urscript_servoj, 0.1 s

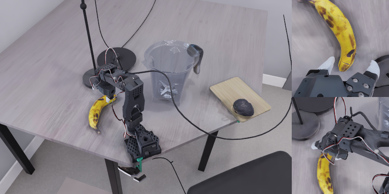R joints -19 -5 24 63 13, 195 64 61, 11 4 -99, 87 48 12, 61. Camera -449 163 742, 63 -25 -73, -37 -93 0
servoj([-0.3313, -0.0846, 0.4128, 1.1023, 0.2343])
rq_move(120)

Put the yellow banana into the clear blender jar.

servoj([-0.3326, -0.0822, 0.4215, 1.0960, 0.2316])
rq_move(118)
